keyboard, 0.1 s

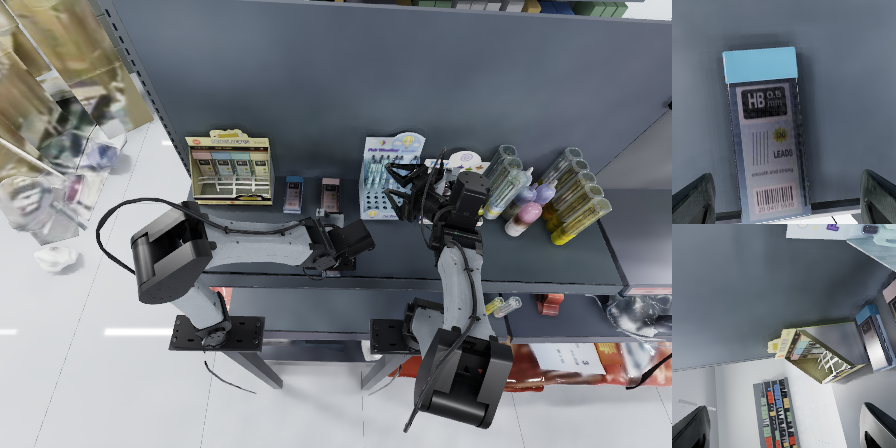R 137 614 466, -67 19 72, 10 98 -16, 74. L 12 786 363, 10 90 43, 99 -9 -4, 72. Camera 844, 2 87 50, 100 -3 0

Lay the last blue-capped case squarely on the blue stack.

L> r1
